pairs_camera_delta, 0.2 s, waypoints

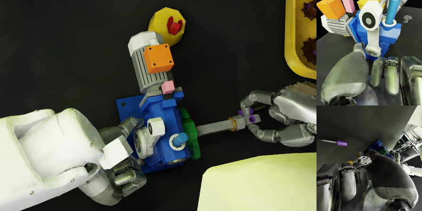R 170 30 926, -69 30 66, 21 96 -20, 13, tips -43 -87 194, -41 -107 195, -22 -77 100, -1 -79 92, 17 -86 81. L -26 68 854, 75 -33 58, 1 87 49, 71, tips -56 59 199, -55 142 200, -20 76 100, 0 78 94, 19 84 83. Camera 900, 24 -29 -93

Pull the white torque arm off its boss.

R: position x=+18 y=-4 z=+5 rotation rx=+0.0 ry=+0.0 rz=+0.2 grip=-13 thumb thumb_x=+0 thumb_y=+1 thumb_z=+0 | L: position x=+0 y=+0 z=+0 grip=+3 thumb thumb_x=+0 thumb_y=+0 thumb_z=+0 index index_x=+0 index_y=+0 index_z=+0
